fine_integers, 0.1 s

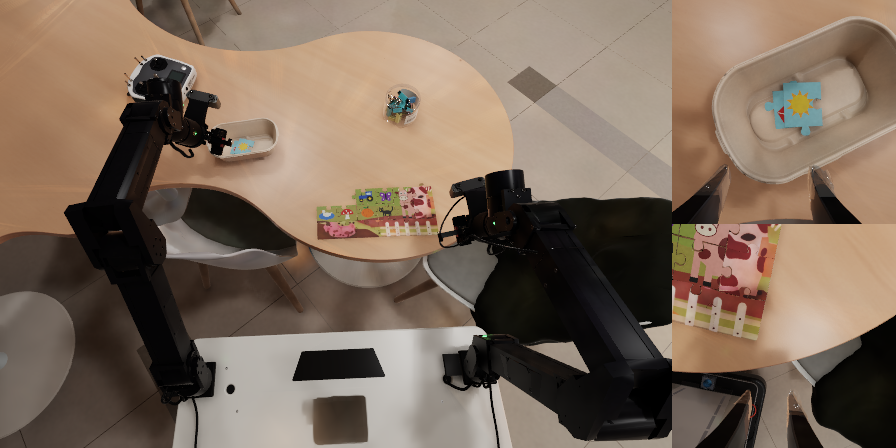R 281 -295 100, 32 5 -95, 16 -99 0, 23. L 548 292 99, 44 -17 -88, -34 -94 0, 51. Camera 11 -4 805, 39 -1 -92, -4 -100 -1
28061,-29507,9973,-30607,-2483,-5065,2284,54847,29218,9929,29192,-5151,7300,5073

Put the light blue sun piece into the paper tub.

28517,-29506,10445,-30498,-2587,-5456,2234,54847,29218,9929,29193,-5158,7297,5008
